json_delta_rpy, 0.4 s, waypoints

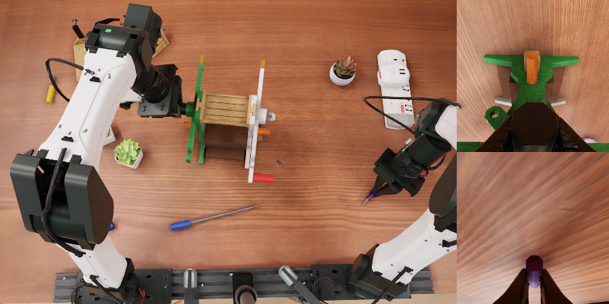R 193 -312 17, -33 36 -87, -73 -69 -1, 9. L 353 124 152, -1 -31 -95, 99 -13 3, 24. Camera 27 19 880, 30 0 -95, -3 -100 -1

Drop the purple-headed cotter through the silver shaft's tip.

{"right": {"position": {"x": -0.2, "y": 0.2, "z": 41.1}, "rotation": {"roll": 0.0, "pitch": -0.2, "yaw": 0.5}, "grip": 0.00}, "left": {"position": {"x": 0.0, "y": 0.1, "z": -0.2}, "rotation": {"roll": 0.0, "pitch": 0.0, "yaw": 0.1}, "grip": 0.00}}
